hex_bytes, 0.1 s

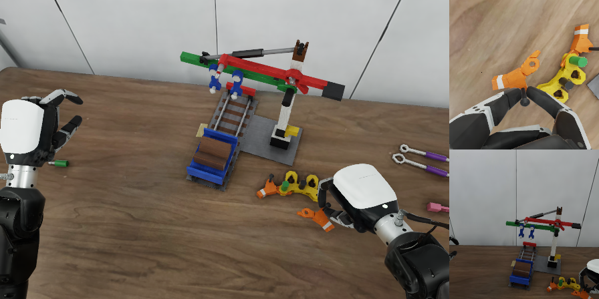R 201 690 229, -14 99 5, -46 -10 88, 5, tips -6 144 174, -3 168 169, -12 129 110, -34 125 105, -51 127 109. L -302 587 402, 53 59 61, 16 -78 61, 22, tips 52 134 169, 48 178 163, 41 132 105, 62 128 97, 78 128 96. Camera 759, -1 88 47, 100 1 0

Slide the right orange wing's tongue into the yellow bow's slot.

7487F980A7FF7D482EFFF800800800800800800800800800800800800800800800800800800800800800BB1800800800800800800800800800800800800800800800
